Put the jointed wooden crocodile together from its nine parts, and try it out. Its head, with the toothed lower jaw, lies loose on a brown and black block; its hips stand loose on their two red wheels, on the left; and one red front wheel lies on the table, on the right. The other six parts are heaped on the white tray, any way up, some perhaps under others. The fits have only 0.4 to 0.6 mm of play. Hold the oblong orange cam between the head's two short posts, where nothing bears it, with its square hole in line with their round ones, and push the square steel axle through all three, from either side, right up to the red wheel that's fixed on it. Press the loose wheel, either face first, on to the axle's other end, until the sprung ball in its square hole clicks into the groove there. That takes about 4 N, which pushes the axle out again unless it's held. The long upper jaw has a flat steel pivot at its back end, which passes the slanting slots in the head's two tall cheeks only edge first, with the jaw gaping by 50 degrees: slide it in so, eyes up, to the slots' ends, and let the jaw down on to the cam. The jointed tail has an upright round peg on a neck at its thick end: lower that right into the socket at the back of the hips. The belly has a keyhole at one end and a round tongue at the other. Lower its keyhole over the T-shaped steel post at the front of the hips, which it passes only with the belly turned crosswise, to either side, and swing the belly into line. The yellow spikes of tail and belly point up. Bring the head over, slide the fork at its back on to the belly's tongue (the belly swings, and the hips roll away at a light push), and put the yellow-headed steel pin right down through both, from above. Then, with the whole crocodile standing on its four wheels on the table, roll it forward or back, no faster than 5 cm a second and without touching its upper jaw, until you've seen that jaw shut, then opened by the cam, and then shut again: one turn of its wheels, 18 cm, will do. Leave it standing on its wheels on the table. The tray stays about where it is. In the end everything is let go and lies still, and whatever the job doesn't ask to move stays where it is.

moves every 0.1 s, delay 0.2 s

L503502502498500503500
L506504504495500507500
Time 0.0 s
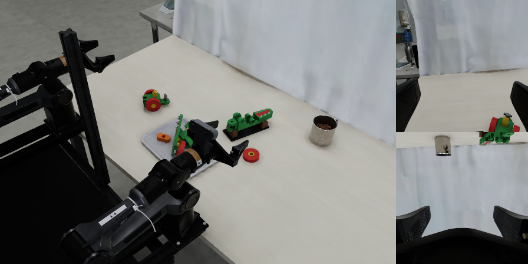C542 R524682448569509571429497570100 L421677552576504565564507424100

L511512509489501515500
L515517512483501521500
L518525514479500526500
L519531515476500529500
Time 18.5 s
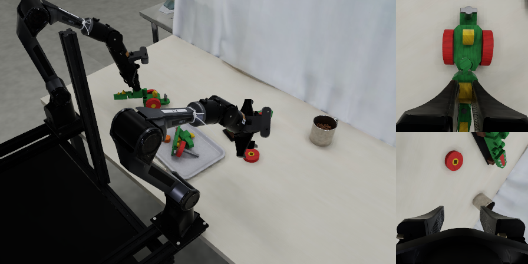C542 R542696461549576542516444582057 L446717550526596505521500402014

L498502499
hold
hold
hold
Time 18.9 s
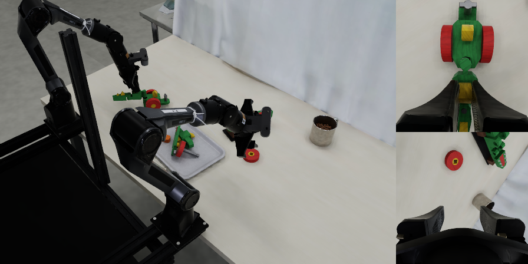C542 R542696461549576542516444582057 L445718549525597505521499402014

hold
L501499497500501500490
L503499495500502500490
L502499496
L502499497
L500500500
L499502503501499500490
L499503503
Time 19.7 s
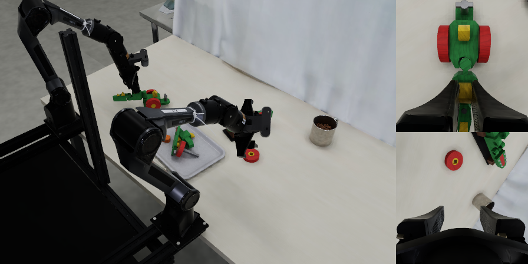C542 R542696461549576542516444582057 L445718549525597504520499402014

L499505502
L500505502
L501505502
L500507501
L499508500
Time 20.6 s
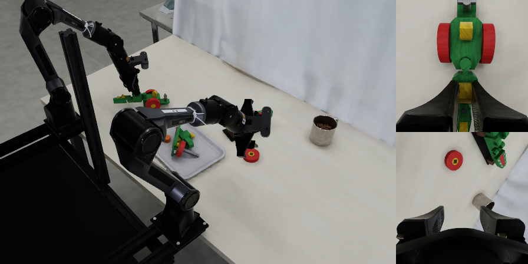C542 R543696461549576543516444582057 L445721549525597505521500402014

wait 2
L500503500
L500507500
L500510500
L500510500
L500509501
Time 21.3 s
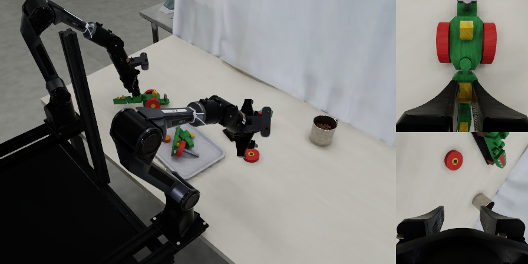C542 R543696461549576543516444582057 L445723549525597506520500402014

L500509501
L500507501
L501506500
L501503500
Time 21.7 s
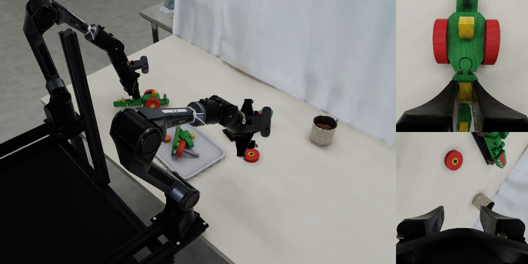C542 R543696461549576543516444581057 L445726549525597505520500402014

hold
hold
hold
hold
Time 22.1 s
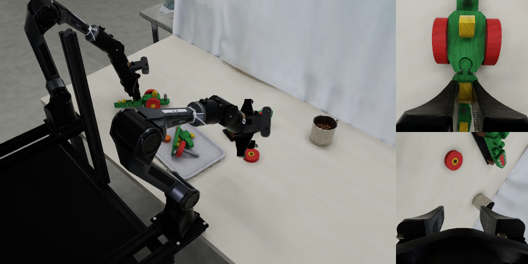C542 R543696461549576543516444581057 L445727549525597506521500402017

hold
L499501500499499501530
L499501500499500501530
L499501500500500500523
L500499500500500500505
hold
L501498500
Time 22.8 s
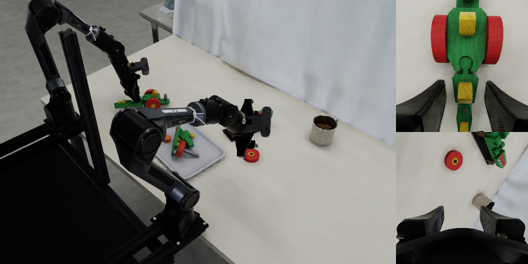C542 R543696461549576543516444581057 L445727549524597505521500402043

L501498500
L501498500
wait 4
L501499501
L501499501
L501499501
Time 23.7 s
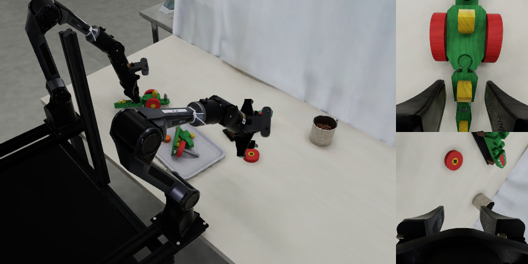C542 R543696461549576543516444581057 L445727549524597505521500402043

L501499501
L501499501
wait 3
R494504505497494501476 L498487501
R488509510494487501476 L495475501500499500500
R474517518487474502486 L496467498
R463525523482463503500 L496466495499501500500
R451528526479453503500 L513473478494507496540
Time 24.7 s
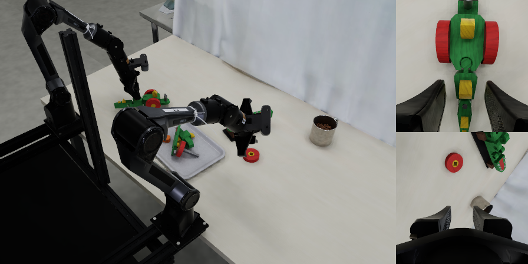C542 R540698464544578544507448585034 L445721549526597505521500402043

R445529526480447503500 L529479463489513492540
R439527524483443504500 L540485444483519490540
R436525522485441504500 L542489433480522490524
R433522518489441505500 L539493426478523491511
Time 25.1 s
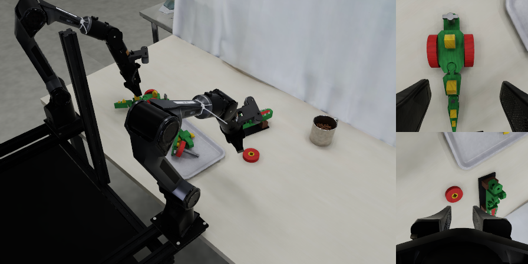C542 R525706472516589543459466585034 L451712541533594494510491401089

R431520514492441506500 L535495424477523492500
R436517508496447507500 L529495426477521492500
R440514504498452508500 L525496430477519493500
R452514502499464508500 L518499440480516494500
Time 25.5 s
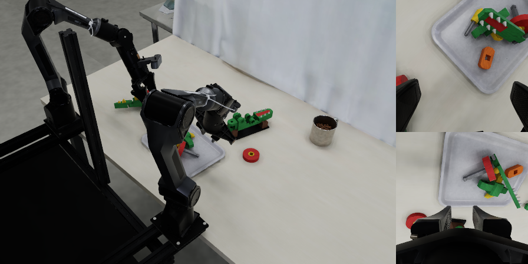C542 R506712478485593535417469546034 L464709518538586465484468407099

R461515501499473507500 L513502448483513496500
R473515501499484505500 L507505463487509499500
R482514502499492503500 L503506473490506501500
R489510500499497502500 L500505484494503501500
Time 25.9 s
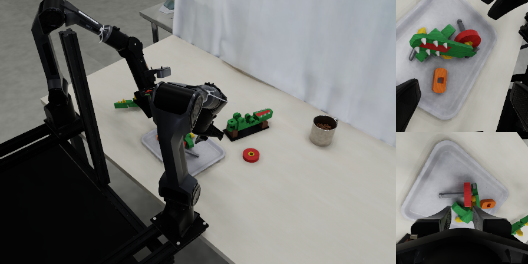C542 R494717480469591528408464516034 L469709502535575444468453417099

R493507498 L499504490497502501500
R495505497 L498504494
R496504496 L498504496
R496504496 L498504496
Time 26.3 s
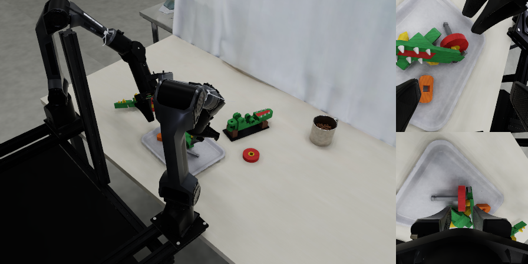C542 R492718481467591527408463514034 L469709499534573441466451420099

R497503497 L498504496
R498502498 L498504497
L498503498
L498501498
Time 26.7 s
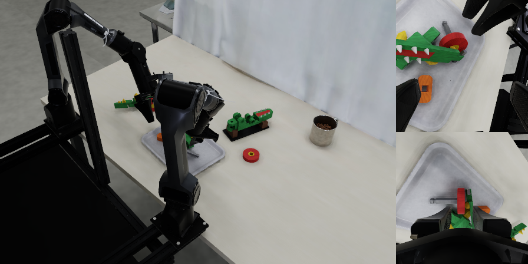C542 R491719480466591526409462514034 L469710498534573440466450420099

L498501499
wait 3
R497506501
R494513501
R493517503
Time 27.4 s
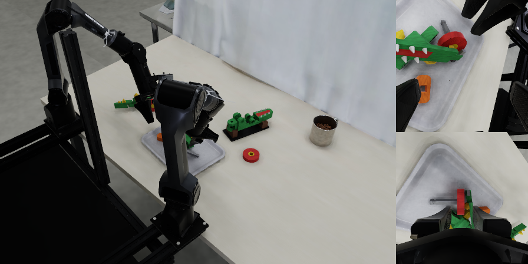C542 R491719480466591526409462514034 L469710498533573440466449421099

R494517504
R495515505
R495513505
R496511504
